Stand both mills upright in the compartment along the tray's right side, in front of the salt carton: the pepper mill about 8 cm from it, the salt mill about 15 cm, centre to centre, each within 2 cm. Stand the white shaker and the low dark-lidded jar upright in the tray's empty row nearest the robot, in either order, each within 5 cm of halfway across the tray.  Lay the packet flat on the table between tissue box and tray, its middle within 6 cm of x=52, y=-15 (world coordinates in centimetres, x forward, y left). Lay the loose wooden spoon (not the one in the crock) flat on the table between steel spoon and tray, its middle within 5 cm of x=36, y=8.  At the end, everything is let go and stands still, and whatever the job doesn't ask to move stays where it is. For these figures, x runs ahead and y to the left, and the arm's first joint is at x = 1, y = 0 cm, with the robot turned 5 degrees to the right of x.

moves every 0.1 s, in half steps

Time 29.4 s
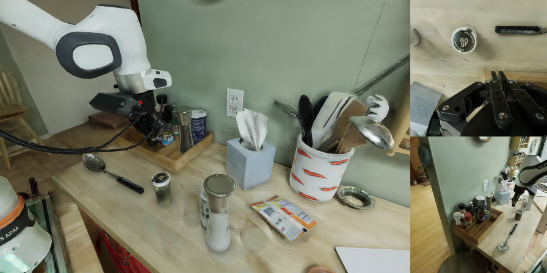C530 R456577379505600508417500555004e360465316

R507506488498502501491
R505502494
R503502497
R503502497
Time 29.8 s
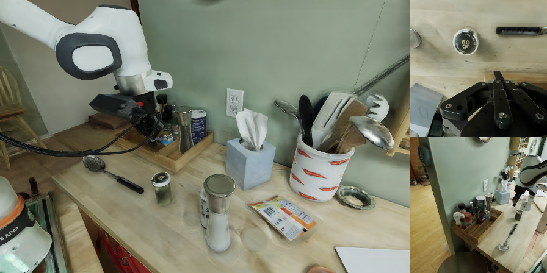C530 R456578378505600508417499556000e360465315

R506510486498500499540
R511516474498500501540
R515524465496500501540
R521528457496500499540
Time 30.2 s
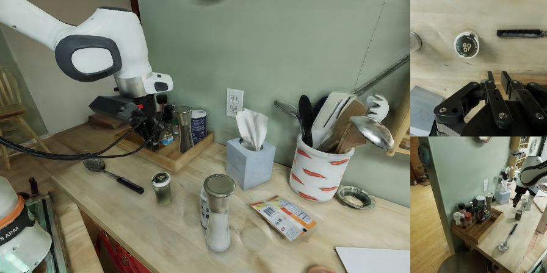C530 R456579376504600508417498556025e360465315

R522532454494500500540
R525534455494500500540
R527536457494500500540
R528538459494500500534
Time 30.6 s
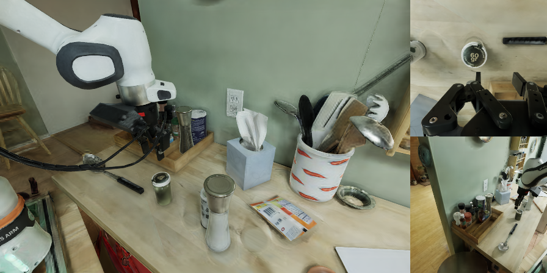C530 R458583371502600506418498557061e362464317

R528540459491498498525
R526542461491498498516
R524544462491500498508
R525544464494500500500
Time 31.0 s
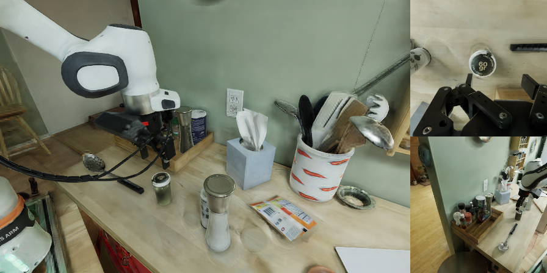C530 R460587366501600503418499557081e365463319

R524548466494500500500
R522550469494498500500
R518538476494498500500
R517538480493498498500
